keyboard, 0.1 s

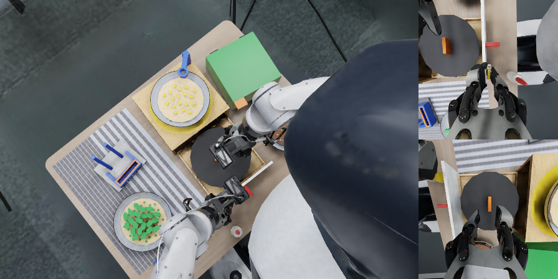R 52 1014 174, -44 84 -31, -59 -1 81, 35. L 54 1016 27, 46 81 37, 61 2 -80, 6. Camera 1134, 0 98 20, 100 0 0

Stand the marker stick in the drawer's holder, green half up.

R> r3 w1 L> a1 f2 s1 x6
